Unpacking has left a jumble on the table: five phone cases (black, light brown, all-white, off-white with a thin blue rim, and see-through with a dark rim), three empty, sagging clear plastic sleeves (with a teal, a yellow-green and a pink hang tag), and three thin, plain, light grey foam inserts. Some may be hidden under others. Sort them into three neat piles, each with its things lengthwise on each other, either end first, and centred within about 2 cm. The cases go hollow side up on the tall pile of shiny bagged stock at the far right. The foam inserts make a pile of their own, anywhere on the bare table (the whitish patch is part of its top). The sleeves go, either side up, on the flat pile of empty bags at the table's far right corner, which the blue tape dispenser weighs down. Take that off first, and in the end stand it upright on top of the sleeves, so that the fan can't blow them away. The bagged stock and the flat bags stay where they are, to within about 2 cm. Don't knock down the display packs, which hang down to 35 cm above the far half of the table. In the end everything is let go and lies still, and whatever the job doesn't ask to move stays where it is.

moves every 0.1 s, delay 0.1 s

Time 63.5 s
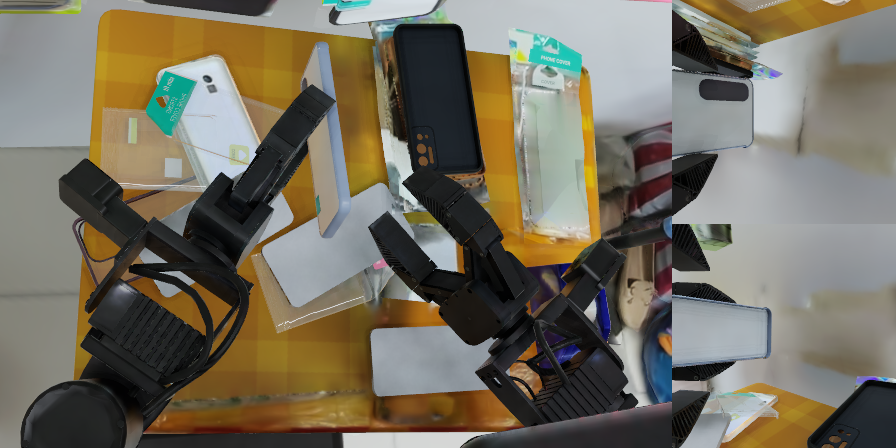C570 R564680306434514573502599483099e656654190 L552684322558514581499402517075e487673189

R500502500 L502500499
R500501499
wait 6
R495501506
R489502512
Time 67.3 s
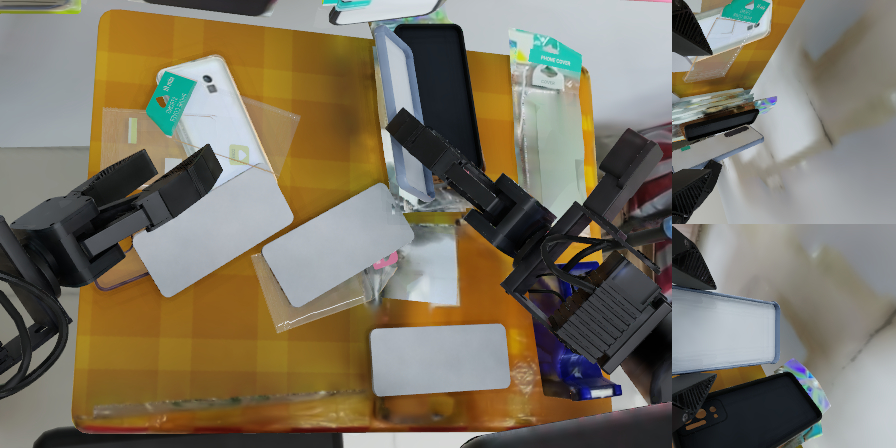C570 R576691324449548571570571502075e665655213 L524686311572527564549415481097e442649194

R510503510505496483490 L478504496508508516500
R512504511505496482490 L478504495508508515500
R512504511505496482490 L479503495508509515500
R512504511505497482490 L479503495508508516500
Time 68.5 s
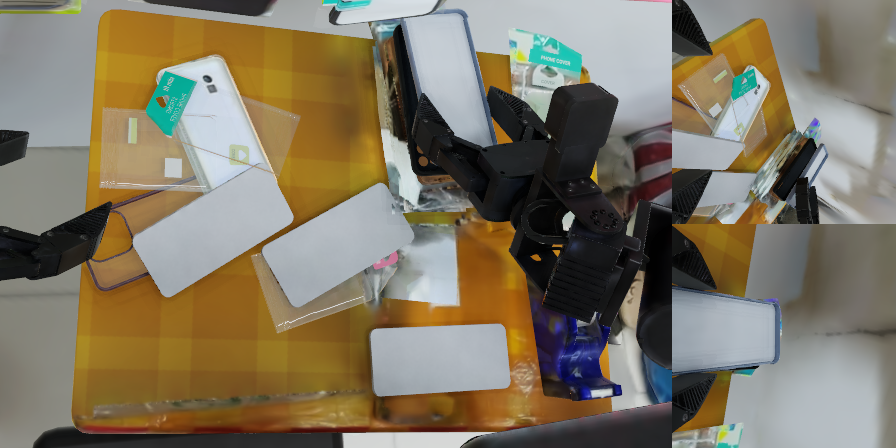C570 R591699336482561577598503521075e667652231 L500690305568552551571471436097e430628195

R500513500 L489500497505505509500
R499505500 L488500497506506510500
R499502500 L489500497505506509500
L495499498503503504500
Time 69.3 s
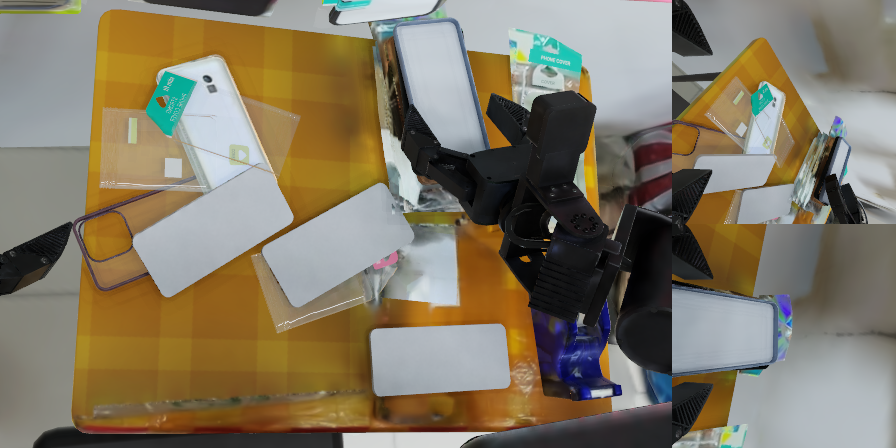C570 R591704336483561577598500522092e666653231 L492691303563560549566492425097e430625192

L496498499504503504500
L496498499504503504500
L498498500502502503500
L500498500
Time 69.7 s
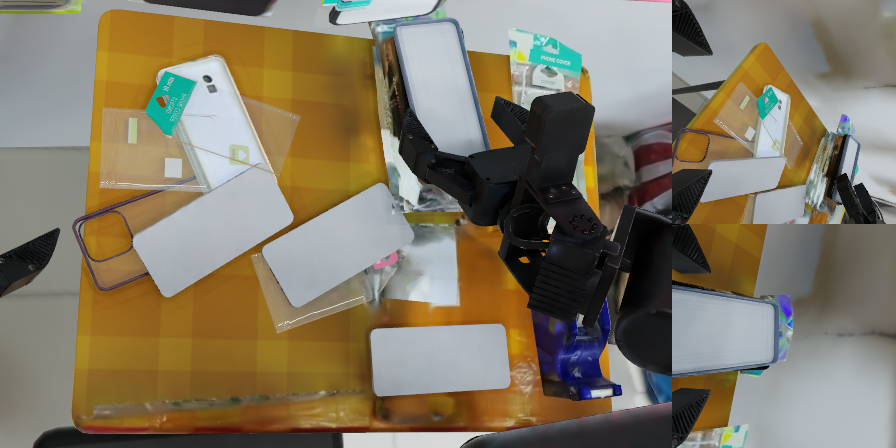C570 R591704336483561577598500522097e666654231 L490692302561562550564499423097e430624191

L501498501
L501498501
L501498501
L501498501
L501498501
hold
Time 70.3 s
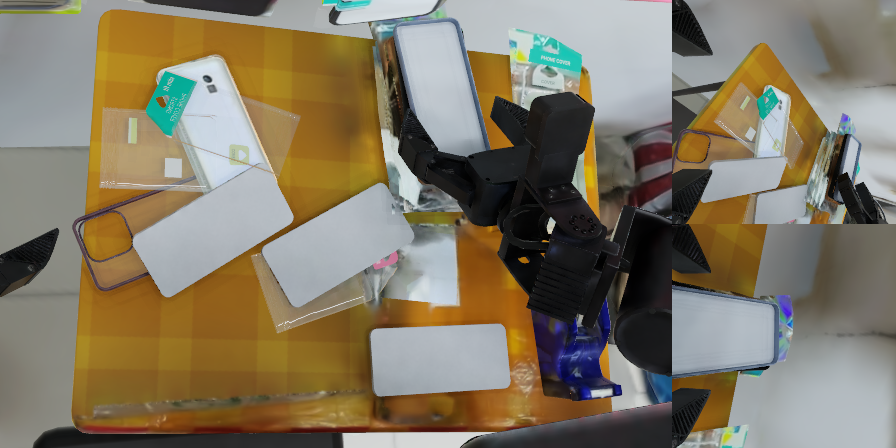C570 R591704336483561577598500522097e666654231 L490691302561562550563500423097e430624191

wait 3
R500494499 L513506499503501502500
R501489499 L526511497506502504500
R502487500 L536515493507502504500
R503488501 L537515493508502504500
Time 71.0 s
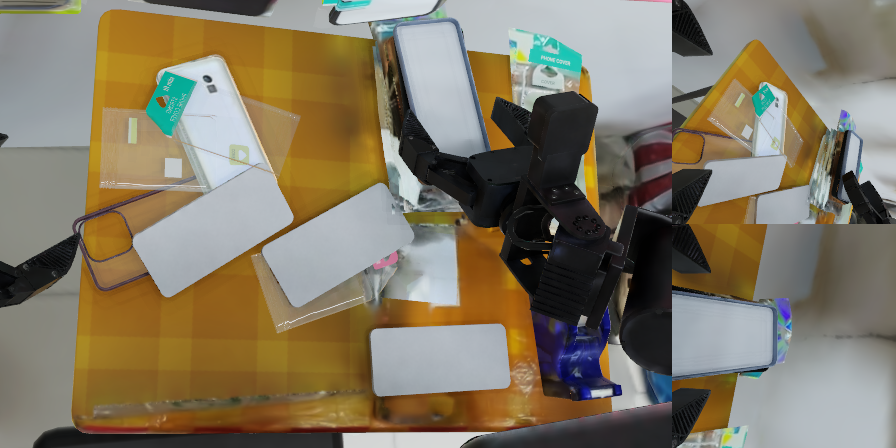C570 R591702335482562577598500522097e667653231 L496694302559561553562508422097e430624192

R502489501 L537515492507502504500
R502492502 L525510494504502502500
R502491500 L525509495504502502500
R502489498 L529512497507501505500
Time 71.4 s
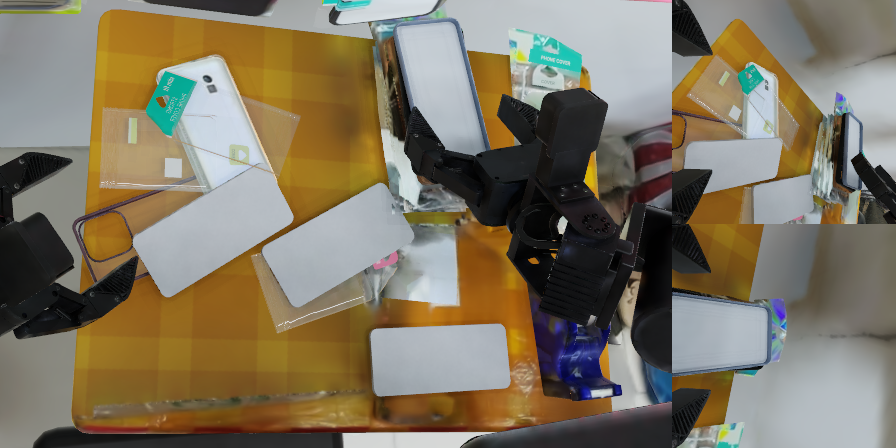C570 R591699335483562577598500522097e668652231 L507699300557559558560518422097e429625196

R503487498 L535513494507503505500
R503492498 L525507497505503503500
R503493499 L520504500504501502500
R502494498 L518505501505500502500
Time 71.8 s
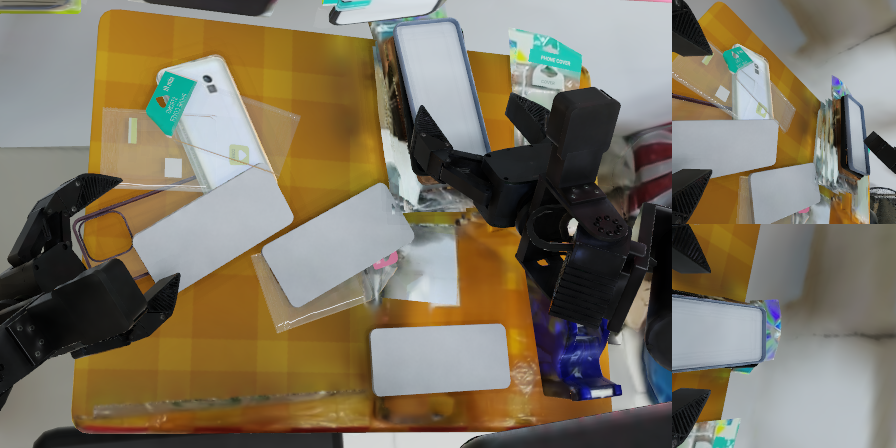C570 R591696334483561577598500522097e669650231 L517704298555557561556528422097e429629202

R502493499 L519505499504500501500
R502495499 L515504500503500501500
R502495500 L512502500
R502496500 L510502500502500500500
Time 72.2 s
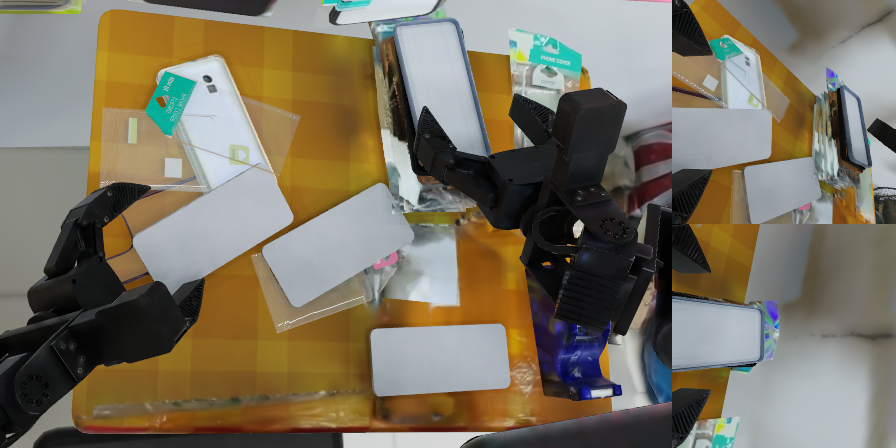C570 R592694333482561577598500522097e670650231 L523706297554556563555534424097e432636200

R502496500 L508502500
R502497500 L507503499502500501500
R502497500 L505503500
R502497500 L506503499
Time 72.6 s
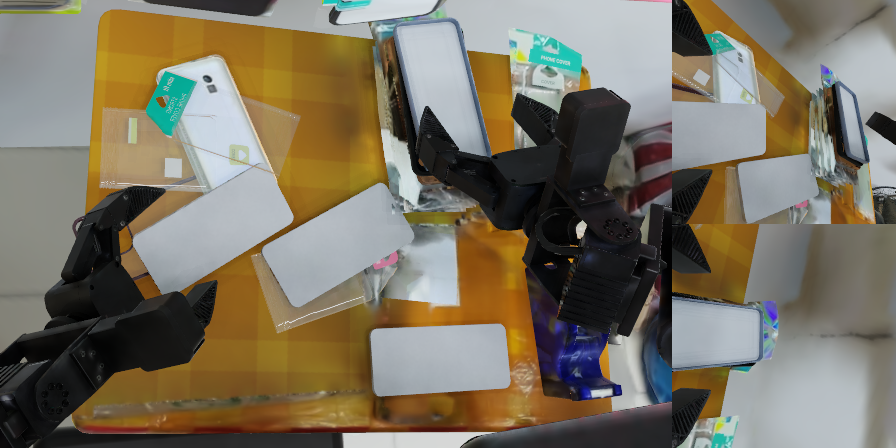C570 R592693333482561577598500522097e670649231 L526707297554554565554537424097e434639200

R502497500 L505503500501500501500
R501498500 L504502499
L502501499
hold
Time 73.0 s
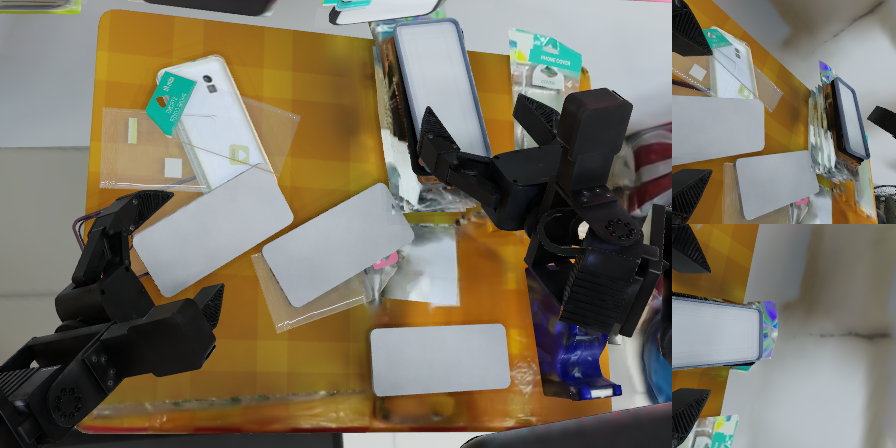C570 R592693333483561577598500522097e670649231 L528707297553554565554538425097e435642199

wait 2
L506505503500500499494
L512510507500500499494
L518515510499500499493
L521517512
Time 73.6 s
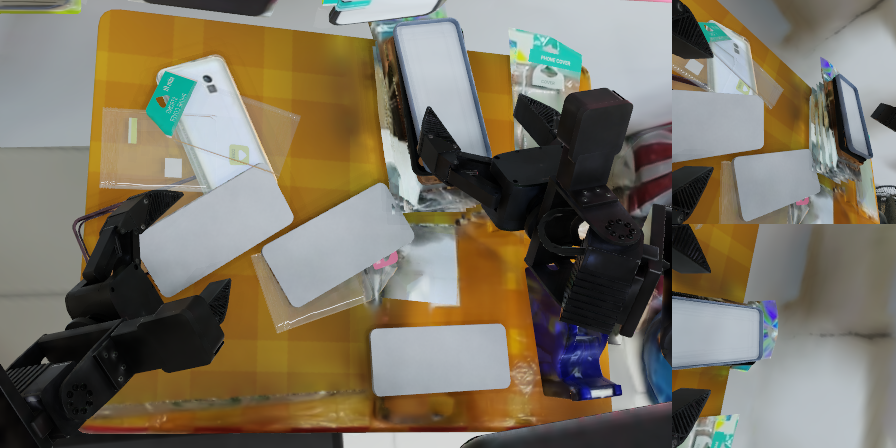C570 R592692332483561577598500522097e670649231 L531711298553554565554537425092e438646200

L515518511
L507518508
L501513504
L501507501
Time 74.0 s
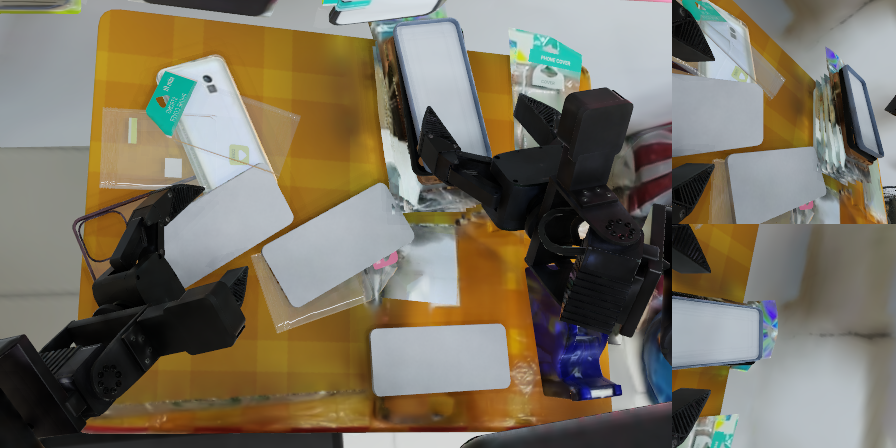C570 R592692333483561577598500522097e670649231 L535717301553554565554537425089e444653201

L501502500500500500474
L501501500500500500474
L501500500500500500479
L500500500500500500492
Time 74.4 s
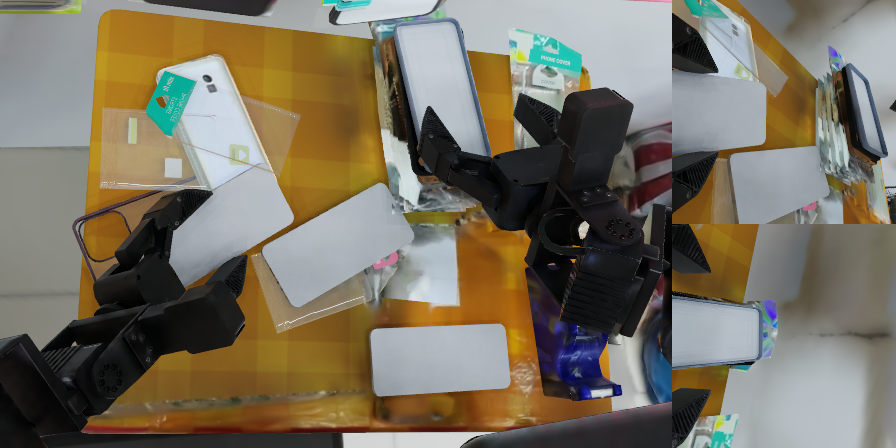C570 R592692333483561577598500522097e670649231 L536719301553554565554537425071e444654201

L498493493500501500494
L497485487500501500494
L497471490500500500494
L499462496499500500504
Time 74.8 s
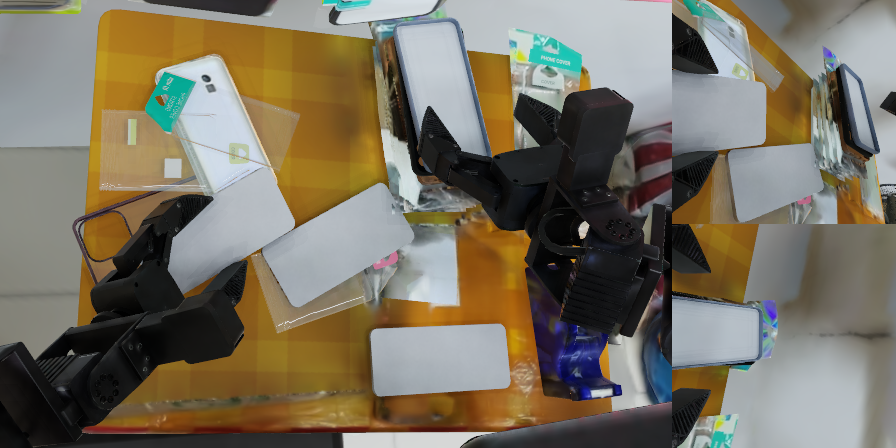C570 R592692333483561577598500522097e670649231 L535714299554554565554537424071e442651201

L500472500
L500489501
Le502501496
hold
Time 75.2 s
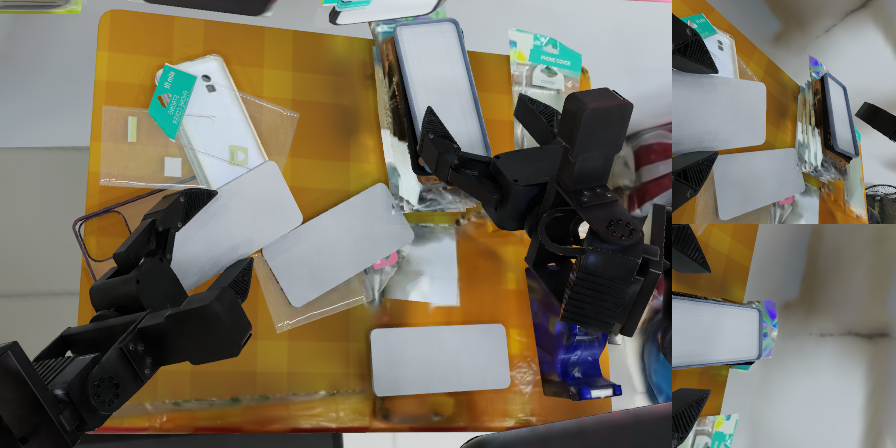C570 R592692333483561577598500522097e670649231 L535706298554554565554537424071e439648201

hold
hold
hold
L513502494498503500500
L526503488496506499500
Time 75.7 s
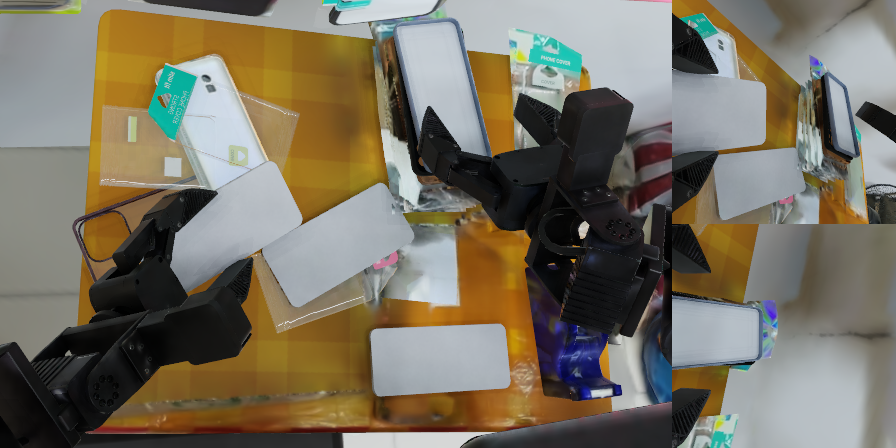C570 R592692333483561577598500522097e670649231 L535707298554555564553536424071e440649201

L536501486495508498500
L536501487495508498500
L537500488495508498500
L525499493497505499500
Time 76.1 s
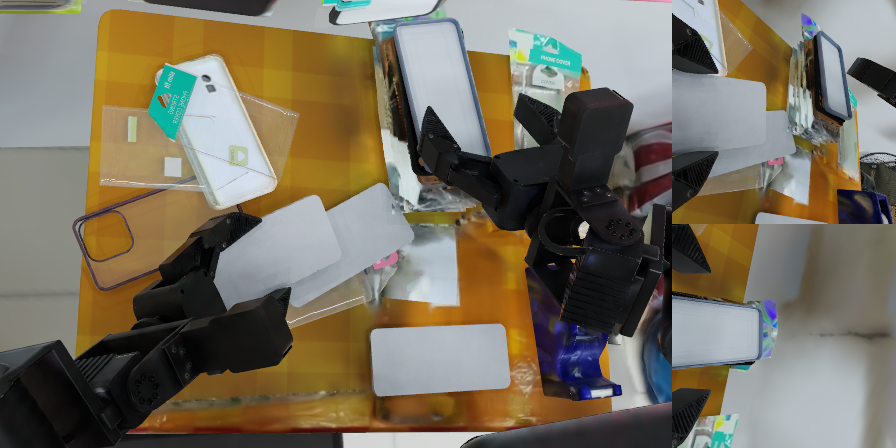C570 R592692333483561577598500522097e670649231 L547709291561559553545529416071e444654204

L526498493498505499500
L531501488496507499500
L538501485495508498500
L525499493497505498500
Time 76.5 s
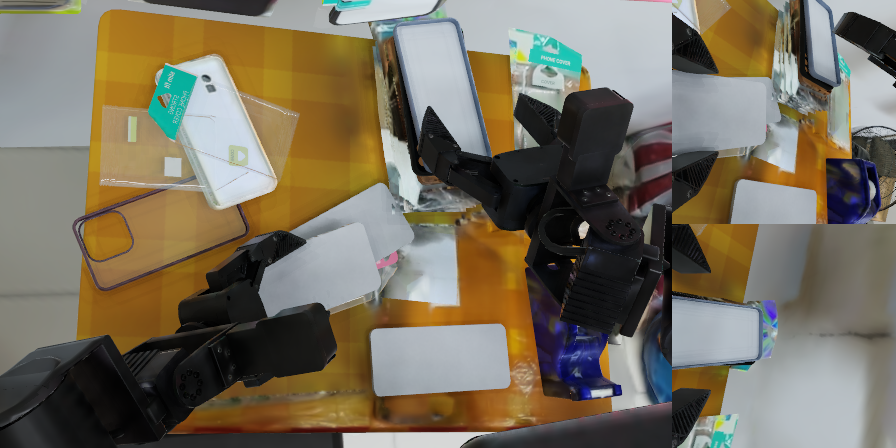C570 R592692333483561577598500522097e670649231 L558710286565562544538524411071e449660208

L525500492497506498500
L530503489496507499500
L537502486495508499500
L526499492497505499500
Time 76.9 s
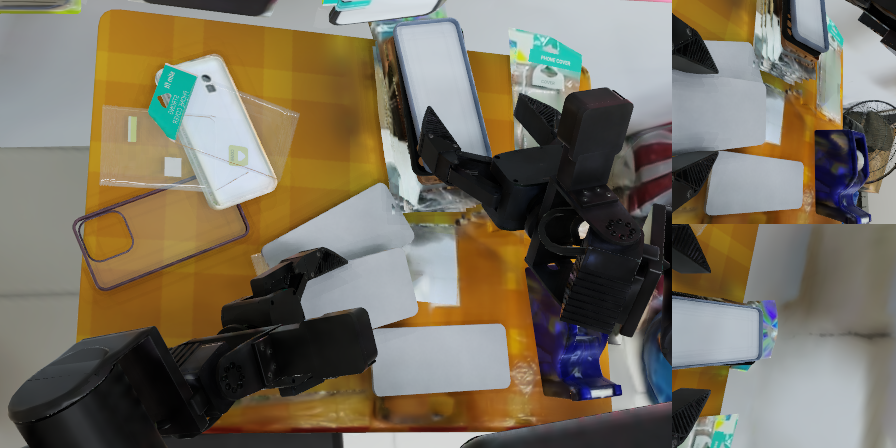C570 R592692333483561577598500522097e670649231 L569711281569563534530517406071e455665213

L525499493497505498500
L530503488496507499500
L537503485495508499500
L526500491497506499500
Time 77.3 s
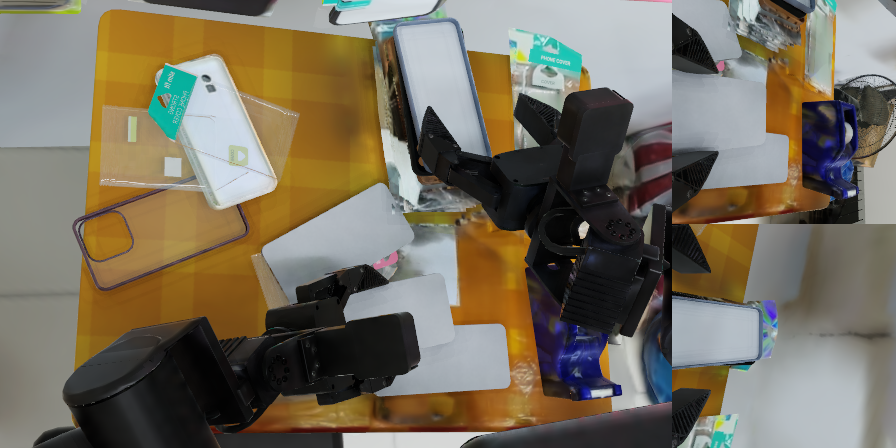C570 R592692333483561577598500522097e670649231 L580713277572565524522511403071e462669218

L525499492497506498500
L528502489496507499500
L532502487495507499500
L526500491497505499500
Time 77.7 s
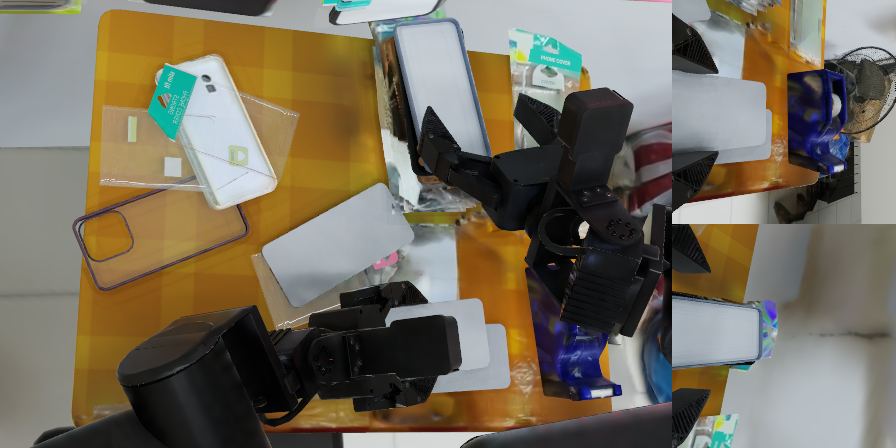C570 R592692333483561577598500522097e670649231 L590714272575565514514505401071e469672223

L518505494498504499500
L512510495498503499500
L509512496
L508509496499502499500
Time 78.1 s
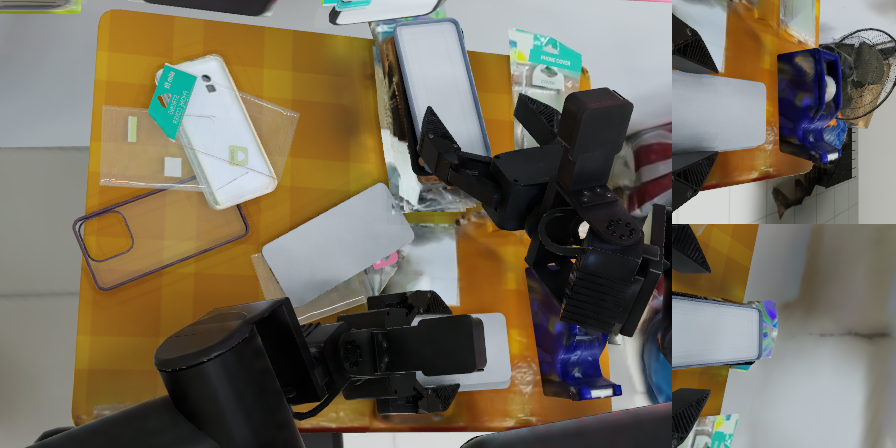C570 R592692333483561577598500522097e670649231 L596716270576565508509502400071e474674226

L507507496
L505506497
L505504497499501500500
L505504497
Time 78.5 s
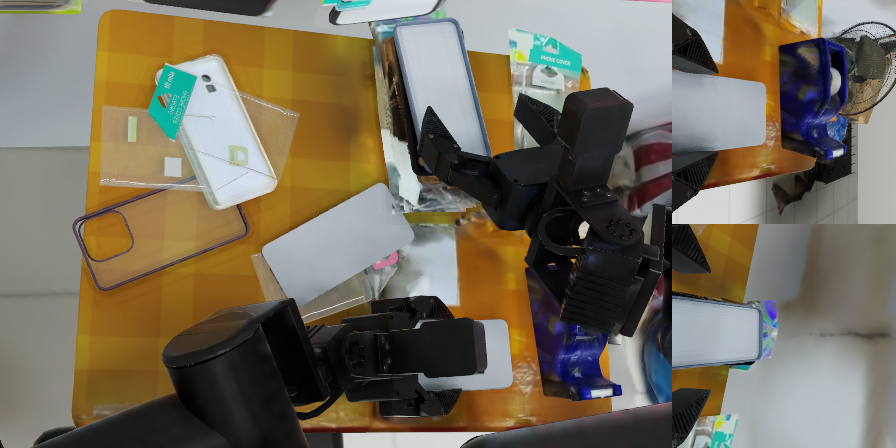C570 R592692333483561577598500522097e670649231 L598719269576564507508501400071e475674226

L504503498
L503503498
L502503499
L502502499500501500523
